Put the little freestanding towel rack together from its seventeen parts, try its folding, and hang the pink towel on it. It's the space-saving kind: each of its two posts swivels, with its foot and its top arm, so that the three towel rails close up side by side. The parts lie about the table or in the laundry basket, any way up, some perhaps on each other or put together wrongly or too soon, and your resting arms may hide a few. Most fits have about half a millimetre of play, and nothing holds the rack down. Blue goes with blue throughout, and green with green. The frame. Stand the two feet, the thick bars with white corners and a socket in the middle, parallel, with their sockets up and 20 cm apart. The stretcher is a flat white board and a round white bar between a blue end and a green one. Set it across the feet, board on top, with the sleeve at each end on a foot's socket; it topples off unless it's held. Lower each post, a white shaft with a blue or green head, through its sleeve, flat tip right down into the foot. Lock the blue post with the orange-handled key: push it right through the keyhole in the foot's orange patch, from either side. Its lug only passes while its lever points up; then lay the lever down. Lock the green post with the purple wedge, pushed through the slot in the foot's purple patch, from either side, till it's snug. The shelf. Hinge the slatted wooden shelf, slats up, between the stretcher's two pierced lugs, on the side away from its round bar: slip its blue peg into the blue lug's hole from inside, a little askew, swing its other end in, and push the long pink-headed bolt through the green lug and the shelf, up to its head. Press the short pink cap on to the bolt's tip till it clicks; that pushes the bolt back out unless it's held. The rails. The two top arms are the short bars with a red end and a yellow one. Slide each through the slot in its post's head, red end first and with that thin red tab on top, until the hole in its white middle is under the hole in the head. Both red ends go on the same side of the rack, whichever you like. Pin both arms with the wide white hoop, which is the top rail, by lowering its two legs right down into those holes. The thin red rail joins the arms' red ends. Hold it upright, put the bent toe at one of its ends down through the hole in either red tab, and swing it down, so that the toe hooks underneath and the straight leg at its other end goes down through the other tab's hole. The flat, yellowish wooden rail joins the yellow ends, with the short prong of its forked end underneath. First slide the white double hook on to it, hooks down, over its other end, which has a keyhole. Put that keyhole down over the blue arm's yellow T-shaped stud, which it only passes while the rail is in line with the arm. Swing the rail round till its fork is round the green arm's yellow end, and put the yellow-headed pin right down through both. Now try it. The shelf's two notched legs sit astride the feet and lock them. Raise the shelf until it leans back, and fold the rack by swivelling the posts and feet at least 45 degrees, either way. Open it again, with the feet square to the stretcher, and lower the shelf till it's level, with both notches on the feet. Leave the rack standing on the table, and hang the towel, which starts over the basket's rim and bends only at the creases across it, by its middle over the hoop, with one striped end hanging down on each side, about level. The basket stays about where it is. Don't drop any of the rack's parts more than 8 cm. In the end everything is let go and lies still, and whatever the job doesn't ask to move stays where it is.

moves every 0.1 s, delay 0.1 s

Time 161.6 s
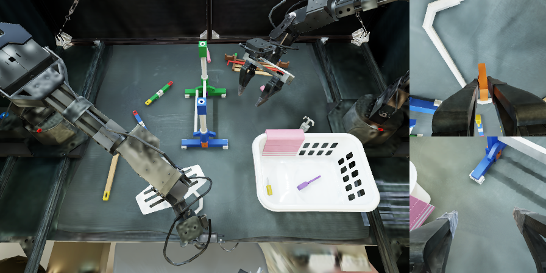C560 R527641357450564442435517574059 L477655298490597521411500455007

R490499506485489517500 L535509520501521499494
R491497509486491519500 L537510521501521499494
R491495511487494519500 L537510522501521499494
R493493507491497514500 L527506516501513499494
